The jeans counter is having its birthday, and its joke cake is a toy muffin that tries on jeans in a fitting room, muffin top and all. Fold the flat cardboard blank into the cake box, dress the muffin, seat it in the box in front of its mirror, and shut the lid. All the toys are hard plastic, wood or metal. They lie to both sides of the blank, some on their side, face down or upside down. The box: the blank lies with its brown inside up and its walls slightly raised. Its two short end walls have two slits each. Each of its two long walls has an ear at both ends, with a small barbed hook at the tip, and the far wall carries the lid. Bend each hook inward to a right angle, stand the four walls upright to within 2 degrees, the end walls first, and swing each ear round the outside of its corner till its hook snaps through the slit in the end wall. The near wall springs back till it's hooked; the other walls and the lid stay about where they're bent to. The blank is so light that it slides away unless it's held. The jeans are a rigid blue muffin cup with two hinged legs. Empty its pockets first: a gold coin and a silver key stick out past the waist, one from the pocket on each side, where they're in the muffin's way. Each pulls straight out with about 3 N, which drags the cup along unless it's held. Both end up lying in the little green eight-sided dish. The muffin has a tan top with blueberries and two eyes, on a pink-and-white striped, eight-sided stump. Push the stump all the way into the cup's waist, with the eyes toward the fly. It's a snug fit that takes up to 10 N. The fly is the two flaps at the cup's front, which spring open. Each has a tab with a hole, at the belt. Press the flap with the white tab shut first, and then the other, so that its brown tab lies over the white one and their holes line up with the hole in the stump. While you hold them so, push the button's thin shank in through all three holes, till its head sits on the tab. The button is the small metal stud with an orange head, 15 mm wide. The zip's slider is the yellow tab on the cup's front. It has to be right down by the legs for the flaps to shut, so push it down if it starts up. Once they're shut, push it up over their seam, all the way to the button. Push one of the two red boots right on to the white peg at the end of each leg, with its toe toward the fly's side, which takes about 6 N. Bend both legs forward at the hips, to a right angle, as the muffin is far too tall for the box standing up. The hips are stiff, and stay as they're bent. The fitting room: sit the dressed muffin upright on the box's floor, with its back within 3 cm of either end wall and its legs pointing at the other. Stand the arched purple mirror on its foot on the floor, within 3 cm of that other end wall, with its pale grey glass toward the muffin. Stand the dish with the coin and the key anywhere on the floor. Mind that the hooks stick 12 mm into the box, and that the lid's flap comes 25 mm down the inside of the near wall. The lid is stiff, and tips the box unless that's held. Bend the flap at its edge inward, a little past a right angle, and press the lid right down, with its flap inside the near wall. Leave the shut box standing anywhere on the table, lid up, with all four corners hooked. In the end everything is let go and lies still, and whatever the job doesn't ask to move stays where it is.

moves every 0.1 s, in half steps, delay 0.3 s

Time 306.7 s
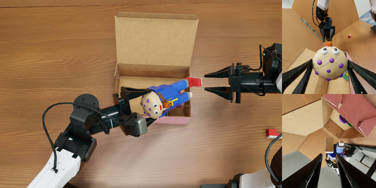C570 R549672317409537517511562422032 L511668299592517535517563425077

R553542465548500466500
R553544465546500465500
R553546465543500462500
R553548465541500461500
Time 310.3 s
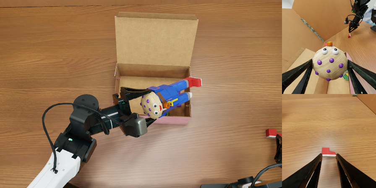C570 R619710285503563578600500495032 L511668299592517535517564425077

R492520491492500504500
R493516492493502502500
R494512495
R497506498
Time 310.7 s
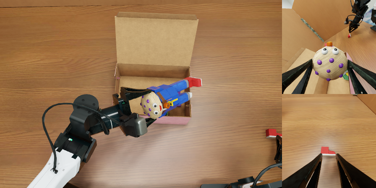C570 R619711284504563577600499496032 L511668299592517535517564425077

hold
hold
hold
R502498501502500501540
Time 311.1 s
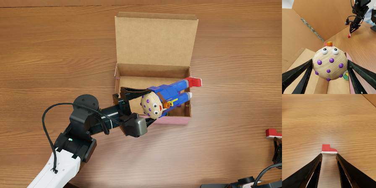C570 R618713283503566575600500495032 L511668299592517535517564425077

R502498501502500501540
R502498501502500501519
hold
hold
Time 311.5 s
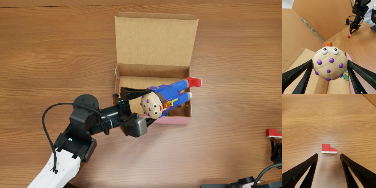C570 R618713283504566575600500495062 L511668299592517535517564425077

hold
R500496503
R500496503
R502518501
R500534500
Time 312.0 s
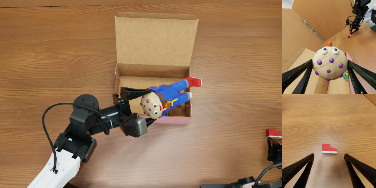C570 R618713283503566575600501495072 L511668299592517535517564425077

R491542498
R484540505
R489530512
R488526513
R483520510497500508500
